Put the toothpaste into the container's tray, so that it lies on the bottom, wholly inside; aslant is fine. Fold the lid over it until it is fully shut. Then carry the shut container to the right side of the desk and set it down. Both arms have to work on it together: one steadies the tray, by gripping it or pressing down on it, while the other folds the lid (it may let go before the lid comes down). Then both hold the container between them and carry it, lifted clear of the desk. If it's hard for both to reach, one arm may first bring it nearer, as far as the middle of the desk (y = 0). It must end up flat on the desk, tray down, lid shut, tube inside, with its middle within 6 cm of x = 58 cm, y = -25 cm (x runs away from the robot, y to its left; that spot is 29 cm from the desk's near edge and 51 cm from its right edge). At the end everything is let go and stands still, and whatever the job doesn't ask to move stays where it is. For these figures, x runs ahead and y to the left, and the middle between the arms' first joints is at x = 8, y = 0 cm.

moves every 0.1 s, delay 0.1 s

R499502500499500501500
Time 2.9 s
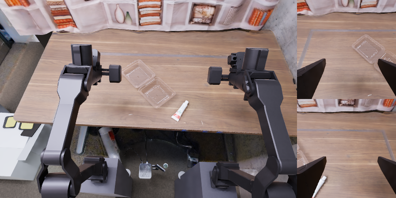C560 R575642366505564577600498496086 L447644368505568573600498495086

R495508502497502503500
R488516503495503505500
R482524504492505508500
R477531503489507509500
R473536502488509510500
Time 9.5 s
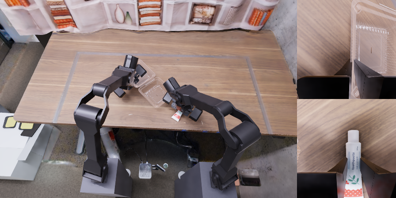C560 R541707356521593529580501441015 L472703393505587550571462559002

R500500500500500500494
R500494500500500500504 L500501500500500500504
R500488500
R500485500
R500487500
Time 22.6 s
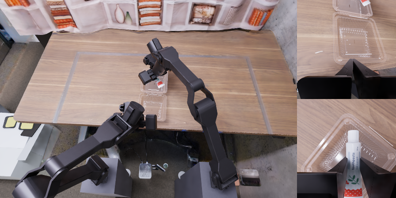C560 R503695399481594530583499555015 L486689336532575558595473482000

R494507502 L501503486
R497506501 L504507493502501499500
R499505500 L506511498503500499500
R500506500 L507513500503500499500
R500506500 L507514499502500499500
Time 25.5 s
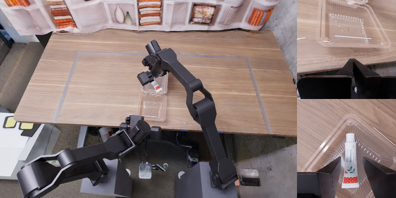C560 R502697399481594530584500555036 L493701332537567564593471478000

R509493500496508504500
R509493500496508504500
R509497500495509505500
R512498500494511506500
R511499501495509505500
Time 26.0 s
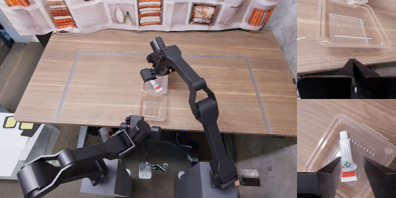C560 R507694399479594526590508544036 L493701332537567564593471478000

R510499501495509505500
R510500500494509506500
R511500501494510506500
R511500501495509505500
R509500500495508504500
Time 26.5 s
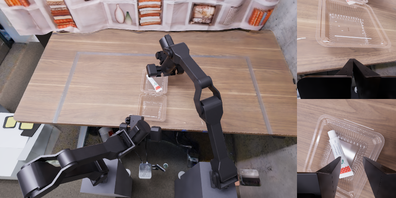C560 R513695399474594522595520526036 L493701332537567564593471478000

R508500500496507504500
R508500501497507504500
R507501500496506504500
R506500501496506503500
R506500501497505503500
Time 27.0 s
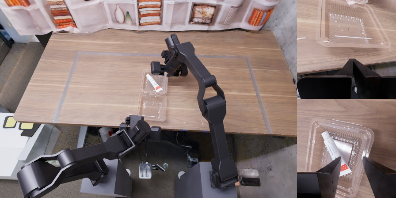C560 R517695399470594519595527513036 L493701332537567564593471478000

R506500501498505503500
R505500500497504502500
R504500500497504502500
R503499500498503502500
R503502500498503502500
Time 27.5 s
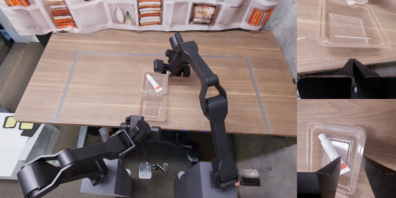C560 R520694399468593517595532504036 L493701332537567564593471478000

R503500501499503502500
R504500500498503502500
R504499500498504502500
R504499500498504502500
R504500500498504502500
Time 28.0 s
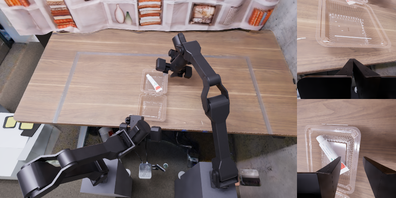C560 R522695399466593516594535497036 L493701332537567564593471478000

R504500500498503502500
R504501501498504502500
R502500501499502501500
hold
hold
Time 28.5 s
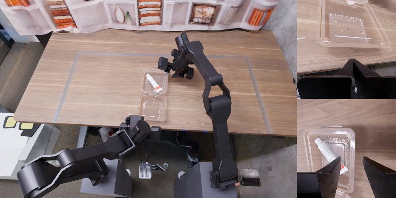C560 R524695399465592516592537491036 L493701332537567564593471478000

hold
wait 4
R499505501 L500501504
R496511501 L501502507
R494515501 L501502509
R495512501499501500500 L501501507
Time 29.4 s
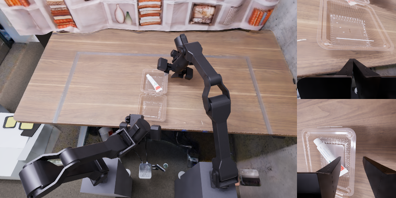C560 R523697400465592516593537492036 L493702334536567565593470478000

R496511501499501500494 L501502507
R496513501500501500494 L501502508
R496515502 L501502509
R496512501 L500502507
R498505500500500500488 L500501503
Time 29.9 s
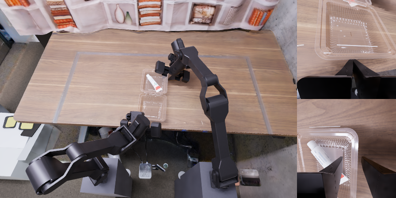C560 R521703400465592516592537491031 L493703337536567564593470478000

R500501500500500500494
R501500500499501500489
R500500500500500500488
R500500500500500500491
R500502499500500500496
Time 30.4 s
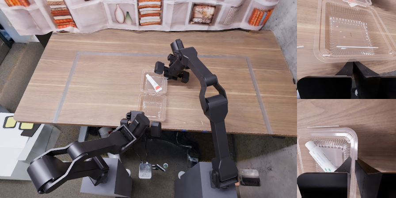C560 R520704400465592516592537490006 L493703338537567564593470478000

R500500500500500500495
hold
hold
hold
L500494501501499500500
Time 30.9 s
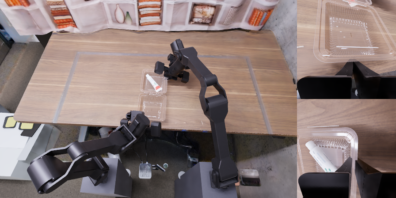C560 R520704400465592516592537490002 L493703338537567564593470478000

L501488501
L501484501
L501484501
L501486501500499500500
L501486502
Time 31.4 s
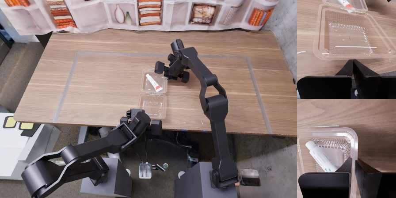C560 R520704401465592516592537490002 L493698338536567565593471478000

L501485502501498499500
L501484502
L501484502
L501484503500499500500
L501488502
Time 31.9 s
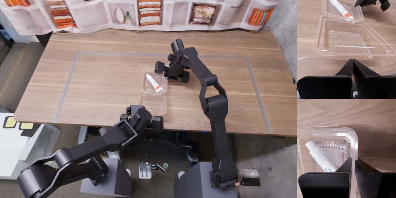C560 R520704401465592516592537490002 L494691339535567566594471481000

L501488503
L501487505500499500500
L501485506501499500500
L501485506501498499500
L501486506
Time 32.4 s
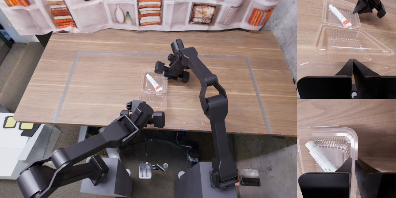C560 R520704401465592516592537490002 L495684341534566567594471482000

L501486506
L501487507
L502488507500499500500
L502487508
L502488509
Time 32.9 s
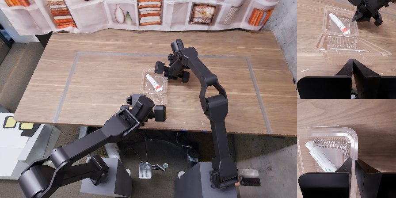C560 R520704401465592516592537490002 L495678344533566568594470484000

L502487509500499500500
L502488508
L501489509500499500500
L501490511
L502490511501499500500
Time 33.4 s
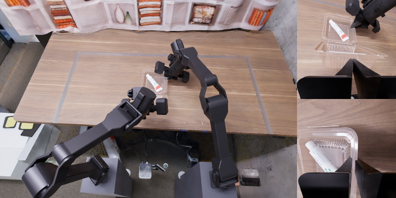C560 R520704401465592516592537490002 L496672349531566568594470485000

L502490511
L502490511500498500500
L501491511
L501491512
L501493513
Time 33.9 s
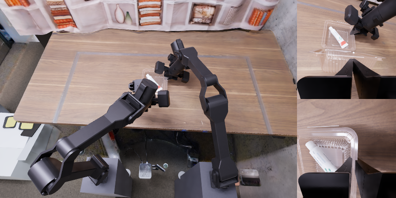C560 R520704401465592516592537490002 L497667355530566569595470487000

L502493513501499500500
L502493513
L502493513500499500500
L502494513500499500500
L502495514
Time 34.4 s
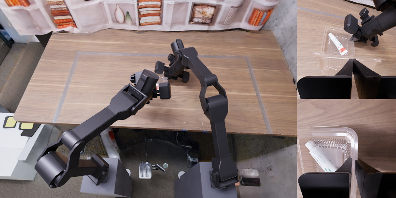C560 R520704401465592516592537490002 L498664361529566570595470489000

L502496514500499500500
L502496514
L502497514500499499500
L502498514
L501499509
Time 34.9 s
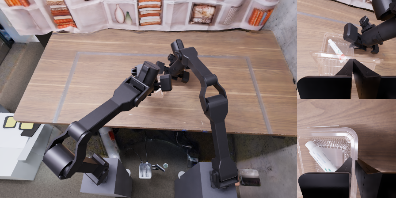C560 R520704401465592516592537490002 L499662369528565571595470491000

R500500499500500500524 L500501497
R500500499500500500524 L500502488
R500499500500500500515 L500503486
L499503486
L499504486
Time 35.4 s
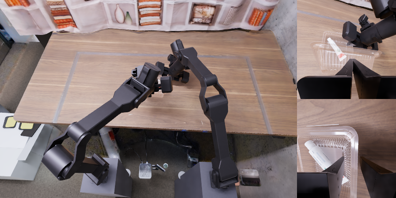C560 R520704400465592516592537490025 L500663366528565570595470490000

L499503489
R503495500 L499505494
R505490500 L499505498
R506486501 L499505499
R507485501 L499505499
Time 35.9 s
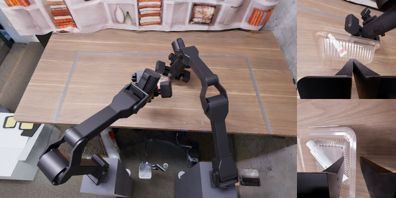C560 R522702400465592516592537490025 L499665362528565570595470490000

R507486500 L500506499
R507486500 L500505499
R505488500 L500504499
R508493499501497500507 L500505499
R512497497502495499507 L500506500
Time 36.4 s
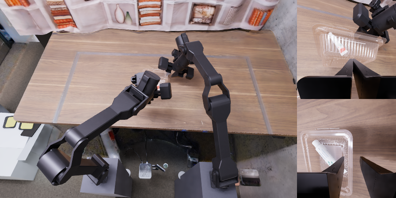C560 R525696400465592516592537491027 L499667362528565570595470490000

R514500496502495499500 L500506500
R514500496502495499500 L500506500
R514499496502494499500 L500507500
R515500495502494499500 L500506500
R513499496502495500500 L500506500
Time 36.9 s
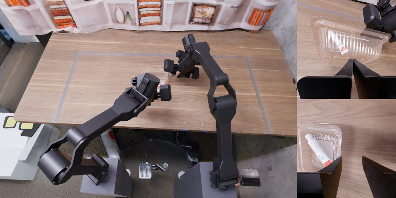C560 R532695398465592515594535501033 L499670362528565570595470490000

R513500496502495500507 L500503503
R513499496502495499507 L500500506
R514500496502495499500 L500498508
R514500496502495499500 L501498508
R514501496502495499500 L501498508
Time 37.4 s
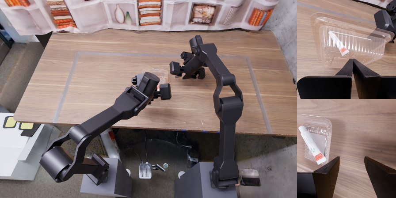C560 R538695396464592515593534510041 L499671364528565570595470491000

R514500496502495499500 L501498508
R514500495502495499500 L501499508
R509500497501497500500 L501499505
R503500499501496500500 L500499508
R499500500502495500500 L501497512
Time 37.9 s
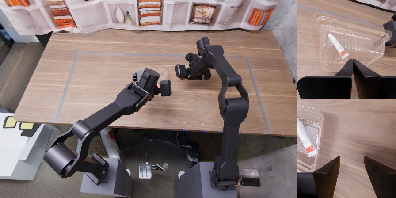C560 R544695394464592515593533518040 L500671368528565570595470491000

R499500500503494499500 L501497515
R499501499502493499500 L501498515
R499500500502493499500 L501498515501499500500
R499500500502495499500 L501499512
R499501499502495499500 L501500512
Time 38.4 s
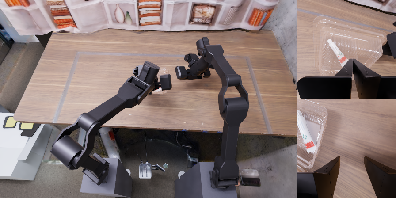C560 R544695394464592515591531529040 L500670374527565571595470491000

R499500499502494499500 L501501514
R499500500503493499500 L501502515
R499499500503494499500 L501502515
R500500500502494499500 L501502515
R499500500502495500500 L501502512
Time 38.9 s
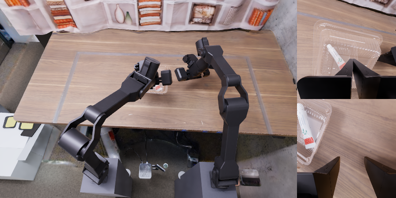C560 R543696394464592515588528539040 L501671381527565571595470492000

R499500500502495500500 L501503512
R499501499502494499500 L501505512
R499500500502494499500 L502507513
R500500500502493499500 L502507513
R500501500503494499500 L502506513
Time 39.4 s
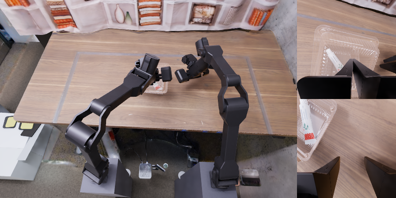C560 R542696394464592515584526548040 L502674388527565571595470492000

R499501499502495499500 L500505511
R499500500502494499506 L501506510
R500499500503493499506 L501509511
R500500500503493499500 L501511511
R499501500502493499500 L501510511
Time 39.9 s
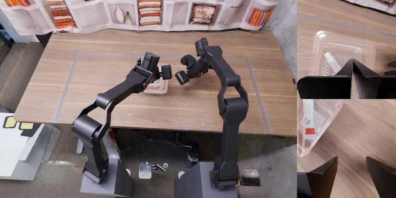C560 R542696394464592514578522558047 L502678393527565571595470492000

R499500500503493499500 L501509510
R499500499503491499500 L501510509
R499501499504489499500 L501511509
R499500500505488498500 L501512508
R498501500505488498500 L501512506
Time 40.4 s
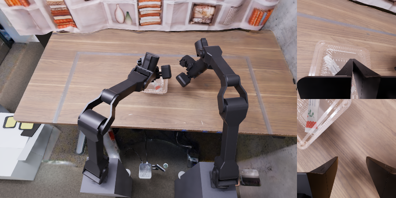C560 R541696394463592514569517571047 L503684398527565571595470492000

R498501499505487498500 L501513503
R499500499504489498500 L501512501
R499501499504487498504 L500506501
R499500500506485498500
R499501500505486498500 L497496498
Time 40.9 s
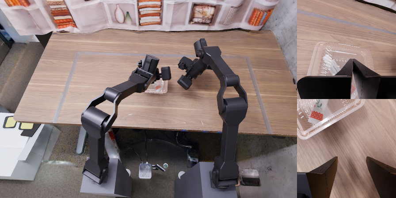C560 R540697393463592513552509585049 L503688399527565571595469492000

R499501499504491499500 L493492496
R499499500503493499500 L491489495
R499501499503493499500 L493487496
R499500500503493499500 L493489496
R499501500502494499500 L490494497501502501500
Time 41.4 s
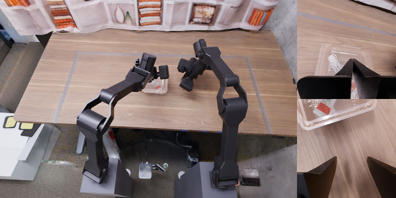C560 R539697393463592513537502593051 L500684398527565571595470492000

R500500500502494499500 L487497498502503501500
R499500500502493499500 L485500498503504501500
R499501500503493499500 L486499498503504500500
R499501500503494499500 L485498498502503500500
R499501499502495500500 L489499498501502500500
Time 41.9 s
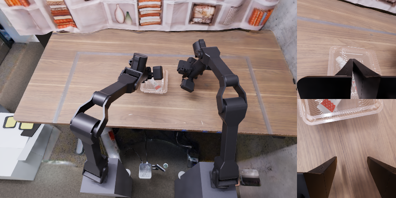C560 R539697392463592512527498596051 L493683397530563571594470486000

R499499500502495500505 L489501499502503501500
R500499500502495499505 L488503499503504501500
R500500500502495499500 L485503499503504501500
R500500500502495499500 L486503499502504500500
R500500500502495499500 L486502499502504500500
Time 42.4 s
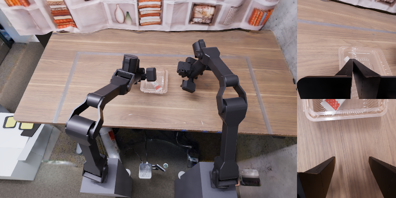C560 R539697392463592512519495598056 L487683397534561572594472480000

R499500500502494499500 L486503498503504500500
R500500500501495500500 L489503499503504501500
R494502500 L491507499502504501500
R489505499 L492509499503505500500
R487506498 L492513499503505500500
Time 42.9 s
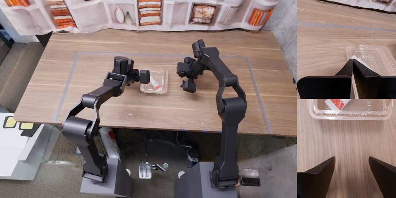C560 R537698392463592511511492599056 L481685397539558572592473472000

R488505499 L492512499503505501500
R490505499 L497512499503504501500
R490505499 L500513500502504501500
R491505499 L502513500501503500500
R492504499 L502511500501503500500
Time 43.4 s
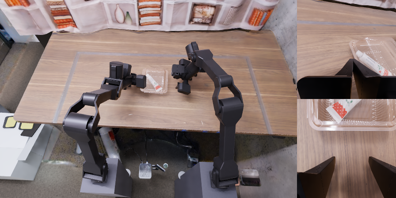C560 R531700391463592511511492599056 L479692397544555571590474464000

R493504499 L502510500
R494503500 L502508500502502500500
R495502500 L501505499
R497502500 L501505499
R496502500 L501506500500501500500
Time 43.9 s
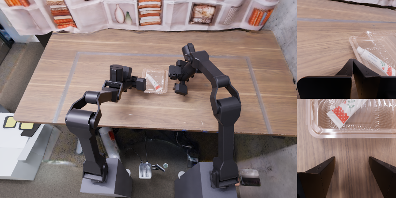C560 R528702391463592511511492599056 L479696397547553571588475461000

R496502500 L502507500501502500500
R496502499 L502506500
R497502500 L502505499
R497502500 L501505500500501500500
R497501500 L501505500
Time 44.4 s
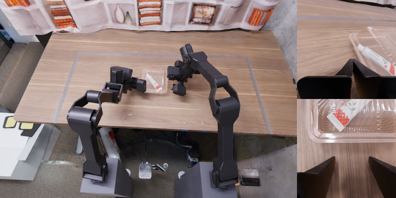C560 R527703391463592511511492599056 L480698397548552571588475459000

R497501500 L501504500501501501500
R497502499 L502504500
R497501500 L501505500
R496502499 L501505500501501500500
R497501500 L501505499
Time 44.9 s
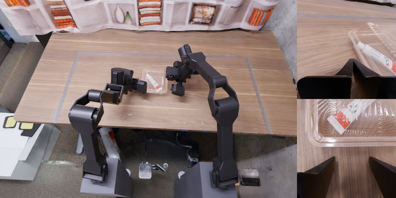C560 R525703391463592511511492599056 L481700397549552570587476457000

R497502500 L501505499
R497501500 L501504500500501500500
R498501500 L501504500
L501502500
hold
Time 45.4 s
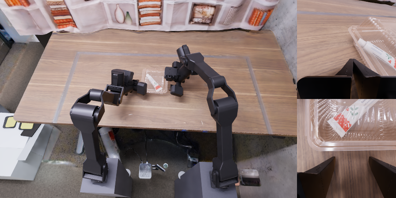C560 R524704391463592511511492599056 L481703396549552570587476456000

hold
hold
R495500502 L506501501
R491501503 L511502501
R491500502 L511502501
R492500501 L508502500
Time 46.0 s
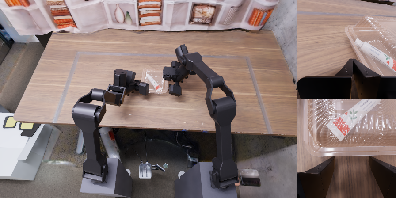C560 R521704391463592511511492599056 L484703397550551570586477455000

R492499501 L508500500
R492500501 L508500500
R493500500 L507501499
R494495500 L506495498
R495489499 L505490498
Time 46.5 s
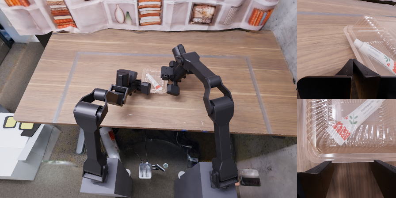C560 R520704392465593511512493599056 L485703397547552572588478458000

R495485499 L505486498
R496484499 L505484498
R496483499 L505484498
R496483499 L505484498
R496488500 L505490498
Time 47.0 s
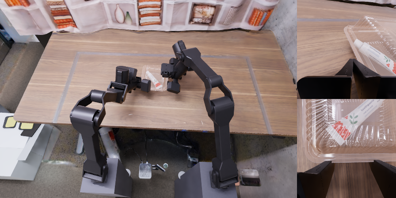C560 R520698392465593511512493599056 L485697397547552572588478459000

R496494500 L505497498
R496498500 L505500498
R496499500 L505499498
R496498499 L505500498
R496498499 L505500498
R496499499 L505500498
R496498500 L505500498
R496498500 L505500498
R496498500 L505500498
R496498500 L505500498
R496498499 L505500498
R495498499 L505500498
R496499499 L505500498
R496498500 L505500498
R502498499 L511500498500503499500
R507498499501501501500 L516500499500504499500
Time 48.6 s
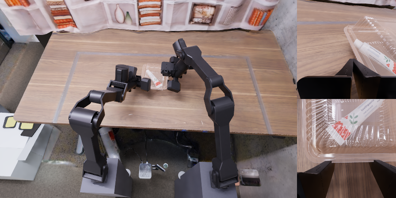C560 R520697392465593511512493599056 L485695398547552572588478458000

R511499499 L519499500500504499500
R510498499500502501500 L518498500500504499500
R510499499 L519499499500504500500
R510499499500501501500 L518500500500504500500
R511499499501501501500 L520500500500504500500
